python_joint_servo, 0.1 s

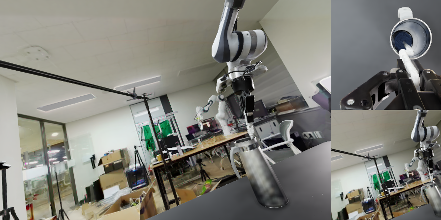R joints -18 25 21 -105 9 129 103, 645 66 302, 1 26 -97, 95 -30 -7, 15. Camera 122 390 336, 98 -4 21, 3 -95 -32
arm.servo_j([-0.314, 0.430, 0.373, -1.833, 0.162, 2.255, 1.803])
arm.gripper.move(0.015)

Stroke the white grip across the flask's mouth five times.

arm.servo_j([-0.322, 0.426, 0.386, -1.840, 0.157, 2.275, 1.792])
arm.gripper.move(0.000)
